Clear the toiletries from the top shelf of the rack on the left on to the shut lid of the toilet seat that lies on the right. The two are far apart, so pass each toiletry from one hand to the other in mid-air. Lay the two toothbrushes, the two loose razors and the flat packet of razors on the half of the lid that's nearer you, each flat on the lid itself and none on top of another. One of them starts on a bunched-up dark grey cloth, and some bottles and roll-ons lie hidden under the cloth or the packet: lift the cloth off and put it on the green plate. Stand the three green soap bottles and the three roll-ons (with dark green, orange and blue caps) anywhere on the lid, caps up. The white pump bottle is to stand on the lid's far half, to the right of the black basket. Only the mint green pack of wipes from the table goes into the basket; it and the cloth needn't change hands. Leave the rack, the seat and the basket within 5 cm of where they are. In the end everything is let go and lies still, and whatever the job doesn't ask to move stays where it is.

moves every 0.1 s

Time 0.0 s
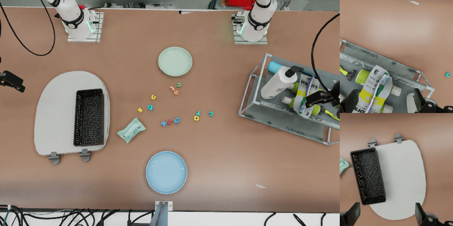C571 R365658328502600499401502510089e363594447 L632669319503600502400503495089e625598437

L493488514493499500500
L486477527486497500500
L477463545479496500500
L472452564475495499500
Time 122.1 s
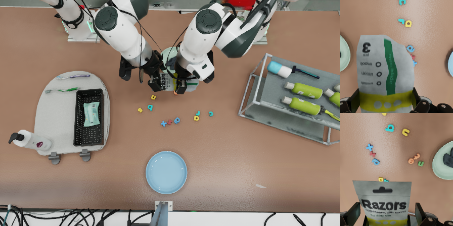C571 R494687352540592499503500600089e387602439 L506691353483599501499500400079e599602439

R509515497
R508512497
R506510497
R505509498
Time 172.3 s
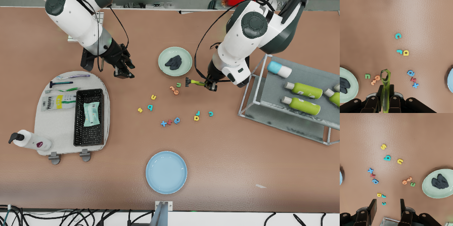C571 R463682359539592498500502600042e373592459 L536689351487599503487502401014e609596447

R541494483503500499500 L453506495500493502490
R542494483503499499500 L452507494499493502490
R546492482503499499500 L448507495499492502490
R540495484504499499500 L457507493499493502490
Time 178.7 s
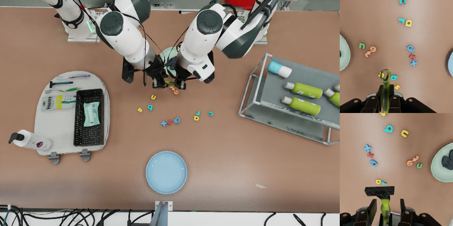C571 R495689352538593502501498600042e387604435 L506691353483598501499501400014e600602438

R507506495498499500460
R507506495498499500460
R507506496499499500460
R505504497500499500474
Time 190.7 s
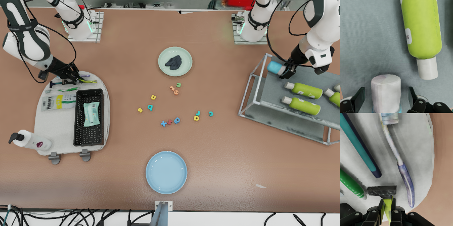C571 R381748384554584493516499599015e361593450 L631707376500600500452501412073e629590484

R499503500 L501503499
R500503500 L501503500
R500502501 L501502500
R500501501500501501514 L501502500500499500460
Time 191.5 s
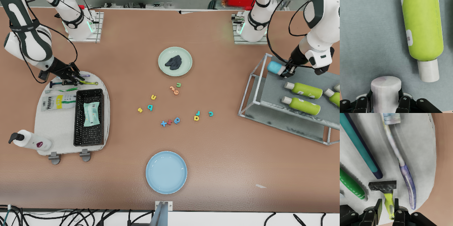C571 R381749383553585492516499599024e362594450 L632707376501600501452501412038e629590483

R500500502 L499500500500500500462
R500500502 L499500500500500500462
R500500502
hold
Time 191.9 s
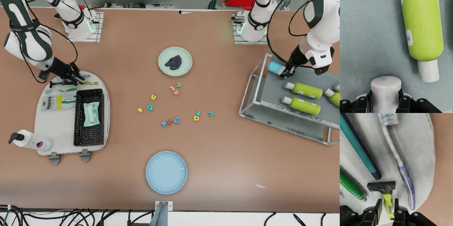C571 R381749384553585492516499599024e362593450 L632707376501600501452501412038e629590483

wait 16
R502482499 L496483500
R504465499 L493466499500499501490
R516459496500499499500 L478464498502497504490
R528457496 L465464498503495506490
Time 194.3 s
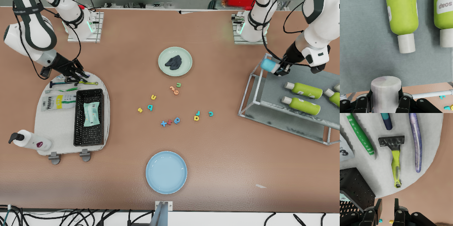C571 R393735379555583490515503599024e364591463 L619699373494600503455500411038e628590483

R537484496503498498500 L450490497505493509490
R530486495503499498500 L460491497505494507490
R533483490503500498500 L458492495506494507490
R535480488502500497500 L455492494506494508490
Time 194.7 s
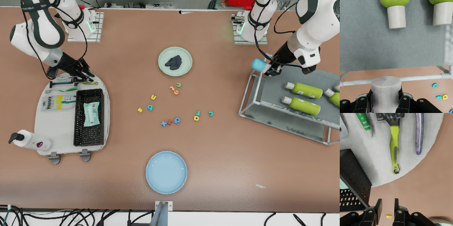C571 R402732379555583492512501599024e366590464 L607698373488599504460499408038e628590481

R540477486502500496500 L449492493506494509490
R533480489502500497500 L459492494505495507490
R534478489502500497500 L458492494505495508490
R535476489502501496500 L455491494505494509490
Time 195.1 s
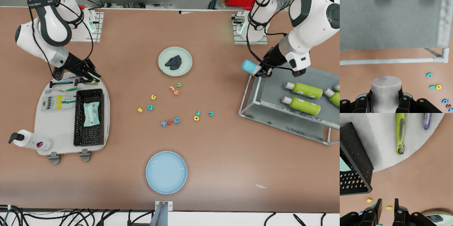C571 R412727376557582493510502599024e367590465 L595698371481598506464499407038e627590477

R539472488502501496500 L449491493506493510490
R532476490502501496500 L459491494505495507490
R533474491502500496500 L457492493505495507490
R533472491502500496500 L454491492504494508490
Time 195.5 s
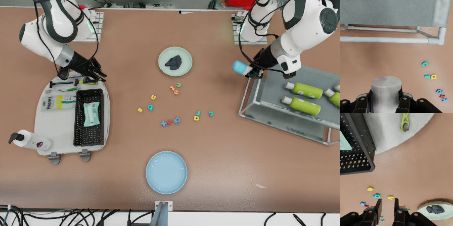C571 R421721373559581493509502600024e368590466 L584697370474596509468500405038e625590473

R537469489502500496500 L448491492504493510490
R529474491503500497500 L459492492503495508490
R530473491503500497540 L457492491503495508490
R530472492503500497540 L455492490503494508490
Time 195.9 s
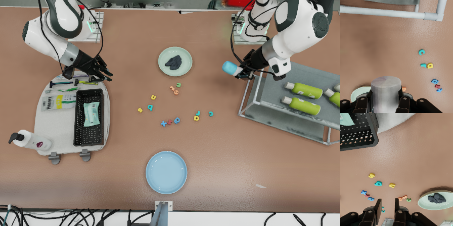C571 R430714371561579493509502600031e369590467 L573697369467594510471500404038e623590469

R533469491503499497540 L448491489503493509490
R526475493503499498536 L457492491503494507490
R527474492503499499524 L455492491503494508490
R527473492503499499512 L453491490503494509490
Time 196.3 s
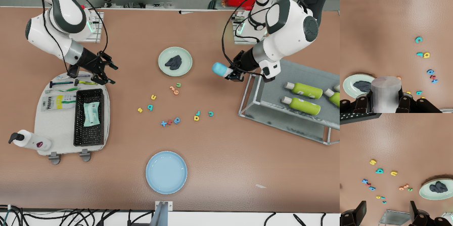C571 R439706368564576493508502600073e369590468 L561697367461591510476500403038e621590466

R531470491503498499500 L448491488503493510490
R524477493503498500500 L458491490503495508490
R524477492503498500500 L456492490503495508490
R525477492504498501500 L453491489502494509490
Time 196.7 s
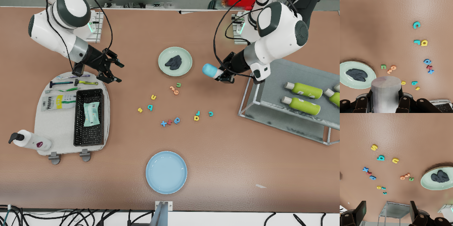C571 R448699366566575493507503600074e370590468 L549696365454588510480500402038e619591462

R529474490504498500500 L447490489502493510490
R523480491504498501500 L457491491502494508490
R525480489504498501500 L456491491502494508490
R526481488504498501500 L453490490502494508490
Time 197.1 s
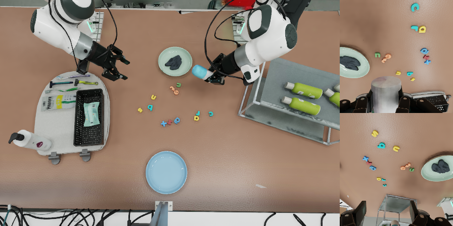C571 R456690365568573494506503600074e370590468 L538696364447585508485500401038e617592458

R531479486504498500500 L448489489502493510490
R525486487504498501500 L457490491502495508490
R526486485504498501500 L455491490502495508490
R528486484505498501500 L453491489502494509490
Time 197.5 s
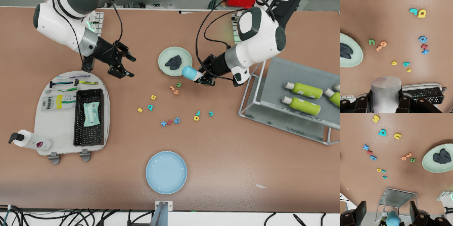C571 R464682364569572494505503600074e371591467 L526696362442581506489500401038e614593455

R532482482505498500500 L447490488502493510490
R526488483505498501500 L456490490502495508490
R527487482504498501500 L454491490502495508490
R528487482504498501500 L453490489502494509490
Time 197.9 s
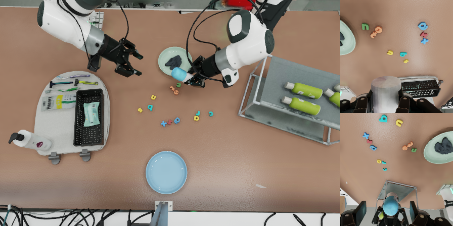C571 R473675362571570496503503600074e372591464 L515695361436577504493500400038e610594451

R529485482504498501500 L451489488502494510490
R526488483504499501500 L456490490501495509490
R524498484504499502500 L468490492501497506490
R521508485504499502500 L480491493500498505490
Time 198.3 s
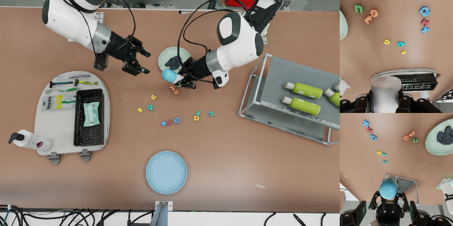C571 R481670360572569497502503600074e374592461 L505695359432573503497501400038e607596447

R519514486504499503500 L488490493500498504490
R517516485504500503500 L491489494500499503490
R514515484503501503500 L492489495500499503490
R512513484502501503500 L492489496500499503490
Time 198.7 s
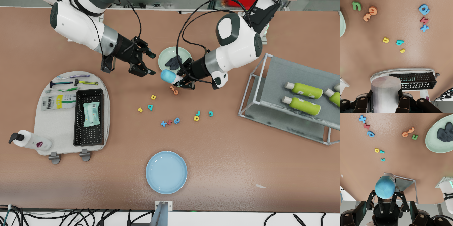C571 R486672360573569499501501600074e375593457 L504694358431572502498501400038e607596447

R511512485502501503500 L493491497
R510511485502501503500 L495494499
R510511486502501503500 L497498500
R508511486502501503500
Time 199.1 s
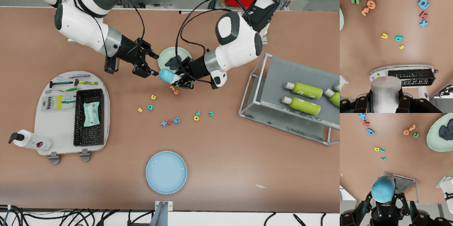C571 R489672360573568499501502600074e376593455 L502692358429571501499501400038e607596447

R506511486503501503500
R503510486503501503500
R501509486502501503500
R500509487502501503500
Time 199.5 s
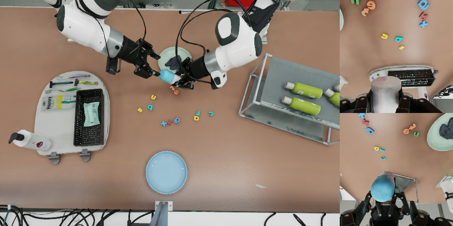C571 R490673359573568499501501600074e377594454 L502693358430571501499501400038e606597447

R500509487502501504500
R500508488502501503500
R500506490
R500504494
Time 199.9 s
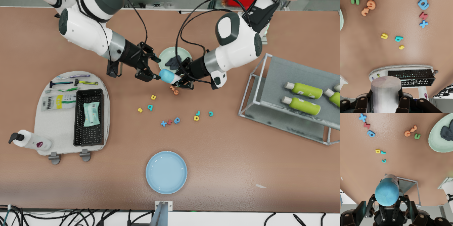C571 R490675356571570499502499600074e378595451 L502693358430571501499501400038e606597447

R498502498
R498499501
R498498503
R498497503
R498498504
R498498504
R498498504
R498498504
R498498504
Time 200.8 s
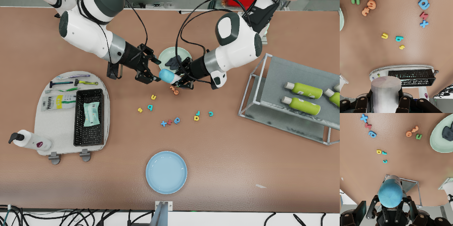C571 R490675355571570499502499600074e378595450 L502693358430571502499501400038e606597447

R498499504
R498500504
R498501504
R498502503
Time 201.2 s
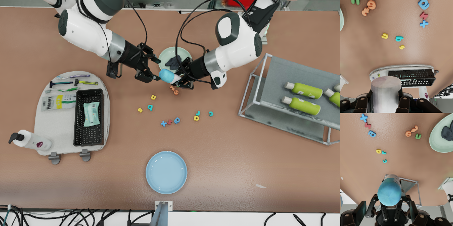C571 R490675356571570499502499600074e378595450 L502693358430571502499501400038e606597447

R499502502
hold
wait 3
R507507498
R512512498
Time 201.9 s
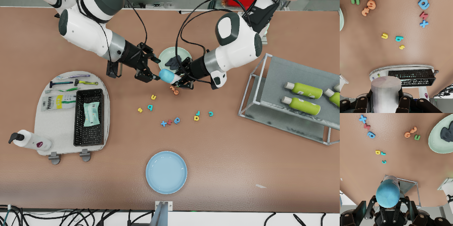C571 R490675357571571500501499600074e378595451 L502693358430571502499501400038e606597447

R516517497
R515516495
R516517492
R516516491
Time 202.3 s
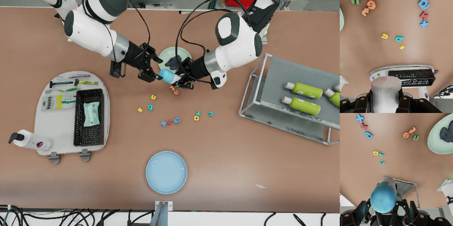C571 R492678358570571500501499600074e379595450 L502693358430571502499501400038e606597447

R516515490
R516513490
R517512490
R517511489
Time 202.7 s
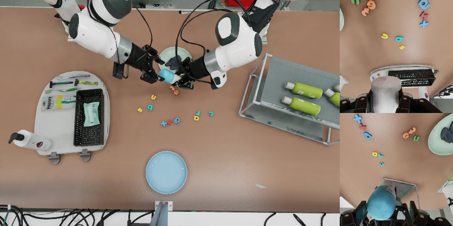C571 R494681359570571500501499600074e379596448 L502693358430571502499501400038e606597447

R517511489
R516509488
R514507488
R512505488
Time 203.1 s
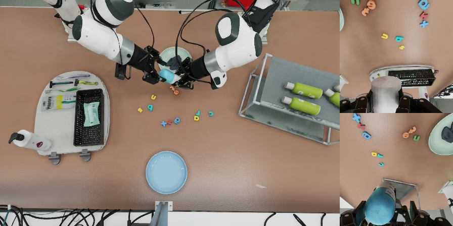C571 R495683359570572500501499600074e380597447 L502693358430571502499501400038e606597447

R511504488
R511503488
R510504490500500499460
R507504493500499499460
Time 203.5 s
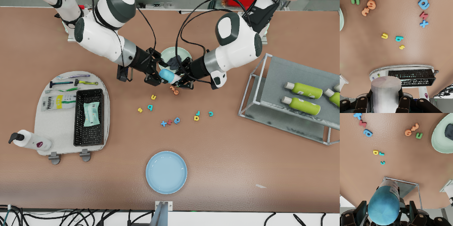C571 R498683357571571500502499600065e381598445 L502693358429571502499501400038e606597447

R504503496500499500460
R501501498500500500460
R499498500499500500460
R498498501500500500461
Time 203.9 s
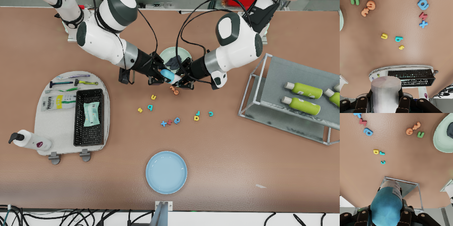C571 R499684355571570500501499600039e382599443 L503693357430571502499501400038e606597447

R498498502500500500461
R498498502500500500461
R498498502
R498498502
R498498502
R498498502
R498498502
R498498502
R498498502
R498498502
R498498502
R498499502
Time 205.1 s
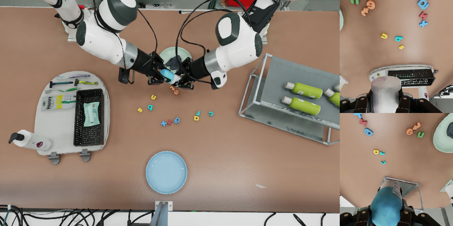C571 R499684355571570500501499600039e382598443 L502693357429571502499501400038e606597447

R498499502
hold
hold
L502501500
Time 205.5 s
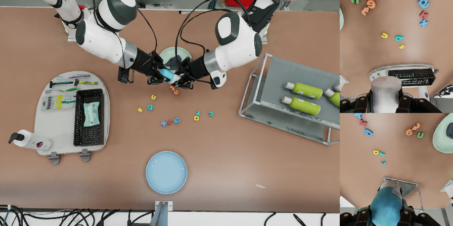C571 R498684356571571500502499600039e382598443 L502692358429571502498501400038e606597447

L502501500
L502501500
L502501500
L502501500500500500523
L502501500500500500523
L502501499500500500523
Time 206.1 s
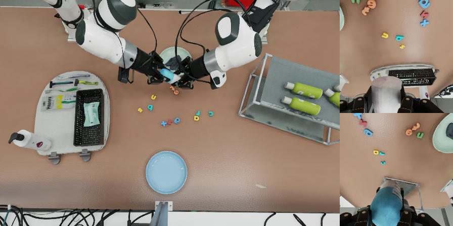C571 R498684356571571500501499600039e382598444 L502692358429571502498501400052e606597447

L503501499500500500516
L502501498
L502500498
hold
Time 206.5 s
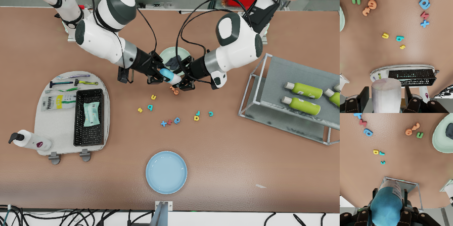C571 R498684356571571500501499600039e381598444 L503693358429571503498502400061e607596447

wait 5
R493505499 L512491499
R485510499 L524482499499501499500
R482511500 L527479500
R476511500500500501490 L538481502500504497500
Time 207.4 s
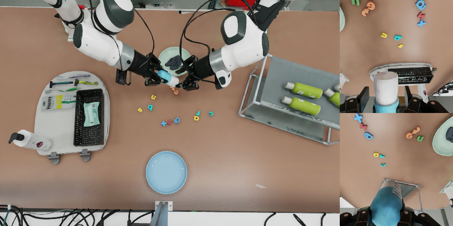C571 R495687355571570500501499600039e381598443 L507688356428570502498501400061e609595448

R471509500500500502490 L546487504500506494500
R468508501 L552492504500508493500
R474505501500500502490 L541497504500507494500
R472504500500501503490 L541498504499507493500
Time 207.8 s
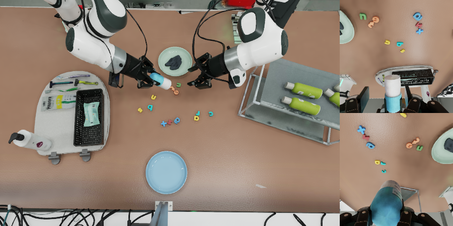C571 R487690355570572501501498600039e379597445 L519685357431572506492501400061e613593452

R471503499500501504490 L543500504499508492500
R467503499499500505490 L548500504499510492500
R472502499499500505490 L539499503499508493500
R469503498499499506490 L542499502499508493500
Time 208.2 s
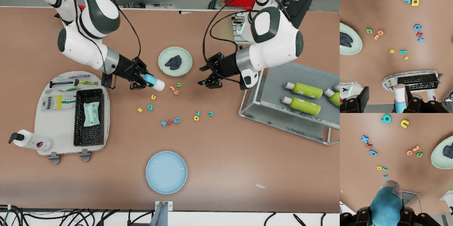C571 R480691354568573500502498600039e377596447 L531684357435575511485501401061e616593454

R467504498499499507490 L544499502499508493500
R463505497499499509490 L549499503499509492500
R469505498499499508490 L540499501499507493500
R468504498500499508490 L542498500498508493500
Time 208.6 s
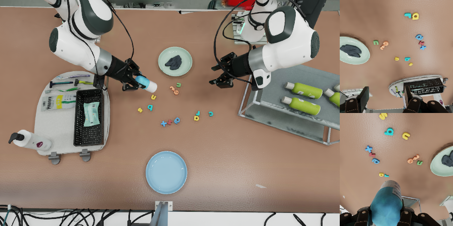C571 R472692352565576500502499600039e375595448 L542683358439578515478501403061e618592455

R467505498500499508490 L543497500498509492500
R462506497500500509490 L549497500498510492500
R469504497500500508490 L539496498498507493500
R467504498500500508490 L541496497498507493500
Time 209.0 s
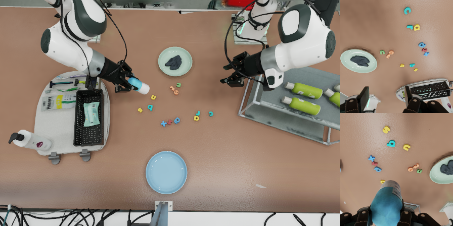C571 R464694351562579500501499600039e374595449 L554682358443580518470500405061e620592457

R466504498500500508490 L544496497498508492500
R462505497500500509490 L549496498498510491500
R469504498500500508490 L540496497498508493500
R468504497500500508490 L542496496498507493500
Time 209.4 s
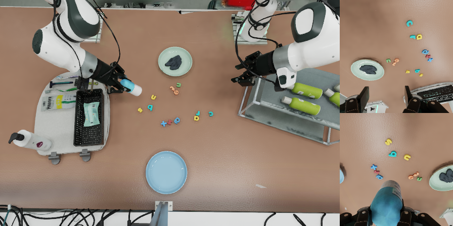C571 R456695350558581500501499600039e373594450 L565681359448583520463499407061e622591457

R467504497500500509490 L545496496498508492500
R462505497500500509490 L551496497498509491500
R469504498501501508490 L541496496498507492500
R467504497501501508490 L542495495498507493500
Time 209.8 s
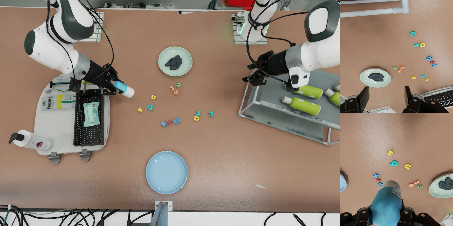C571 R448697348555584500501499600039e372594451 L576681359452585522457499410061e623591458

R466504497500501509490 L545496496498508492500
R462505496500501510490 L551495496497510491500
R469503498500501508490 L542496496498508492500
R468503498501501508490 L544495496498508492500
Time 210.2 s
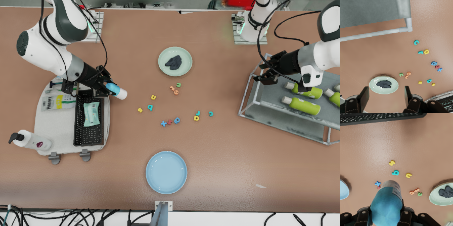C571 R440698347551586500501499600039e370593451 L588679359458588523450499414061e624591458

R466503498501501509490 L546495496497508492500
R461504496500501510490 L552495496497509492500
R468503497500501508490 L543495496498507493500
R467503497500501508490 L545495496498507492513
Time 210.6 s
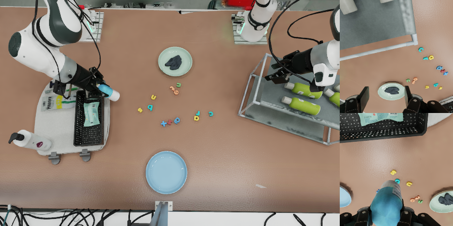C571 R431700345547588500501499600039e369593452 L600679359463590524443498418061e626591458

R466503497500501509490 L547495496497508492513
R462504497500500510490 L552494496497509491512
R468503497500501508490 L543494496498507492500
R467503497500501508490 L545494496497507492500
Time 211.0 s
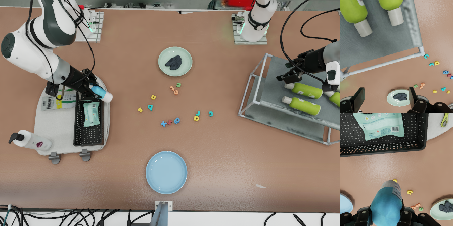C571 R423701344543590500501499600039e368593452 L612678359468592524437498422074e627591458

R465504497500501509490 L547494496497508492500
R461504497500500510490 L553494496497509492500
R468503498500500509490 L543494497498507493500
R467502497500500508490 L545494496497507493500
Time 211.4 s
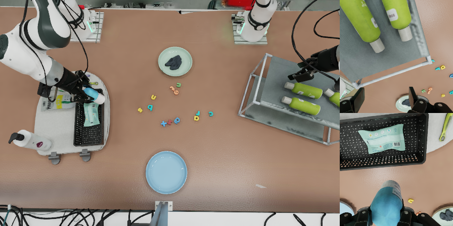C571 R415703343538592500501499600039e367593451 L623677359472593523432497427074e628591458

R466503496500500509490 L548494496497508492500
R461503495500500510490 L554493496497510491500
R468502496500500508490 L544493496498507492500
R468503496500500508490 L545493496498507493500
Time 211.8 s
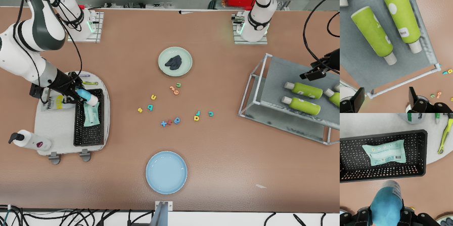C571 R407704342534594500502499600039e367593451 L635676358477595521426497432074e629591458

R466504495500500509490 L547493496497508493500
R462505494500499510490 L554493496497509492500
R468504495500500508490 L545494496497507492500
R468505494500500508490 L546494495497507492500
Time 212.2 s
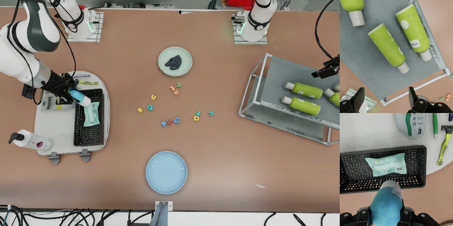C571 R399705341529596500502499600039e366593451 L646674359481596519421497438074e630591459

R466507493500499509490 L548494494497508492500
R462509492500499510490 L554493493496509492500
R469508493500499508490 L545494492496507493500
R468510492501499508490 L548495491496507493500
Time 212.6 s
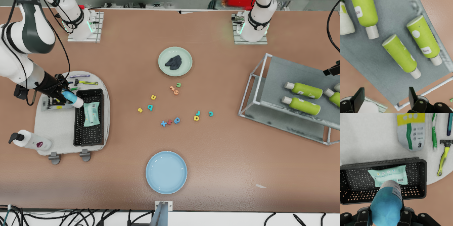C571 R391706340525597500503500600039e365593451 L658673360484597517417496445074e631591459

R466512491501499509490 L550496490496507492500
R462514490501498510490 L556496489495509491500
R469513490500499508490 L547496489497507492500
R469513488500499508490 L549496489497507492500
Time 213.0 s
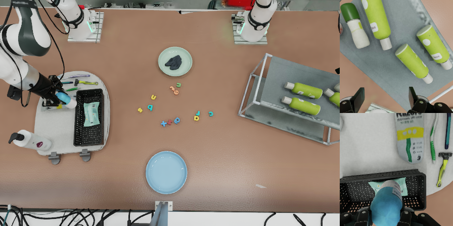C571 R383708340520598501503499600039e364594450 L669672360488598513413496451074e632591459

R467514487500499509490 L551496489497507492500
R463515485500498510490 L558497487496509492500
R469513485499498508490 L549498487497507492500
R468513483499499508490 L551499487497507492500
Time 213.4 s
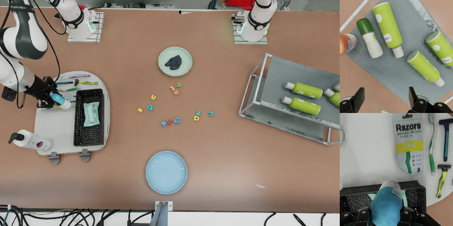C571 R375711340516599501503498600039e363594449 L680670360490599509410495458074e634591459

R466514482499499509490 L553498487497507492500
R462515481499498510490 L559497487497508492500
R469513482499498508490 L551498488498506492500
R469514481499499508490 L553498488498507492500
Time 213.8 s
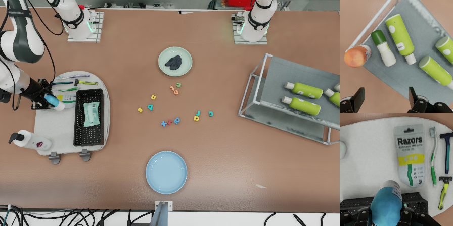C571 R367714339511599501503498600039e362595447 L692669360493600504407495464074e635592458

R467515481499499509490 L553498487498508492500
R465515481499498510490 L555498487498508492500
R469514482499498509490 L550499488498506493500
R475516483499499507490 L541507488499504494500
